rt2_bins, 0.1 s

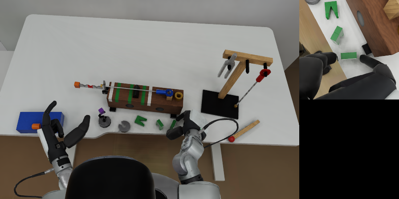R 290 -169 35, 27 42 -87, 84 -55 0, 43, tips -10 81 195, -13 142 197, -17 98 120, -37 101 116, -58 102 120. L 309 198 136, 92 -39 0, 39 91 15, 102, tips -6 42 204, -4 162 209, 5 92 125, 26 97 121, 46 101 126. Camera -22 -13 868, 45 -7 -89, -5 -100 5

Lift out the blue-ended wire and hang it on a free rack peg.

0 127 127 131 128 128 128 125 128 128 128 128 128 128 128 128 128 128 128 128 128 128 128 128 128 128 128 128 128 0 128 128 128 128 128 128 128 128 128 128 128 128 128 128 128
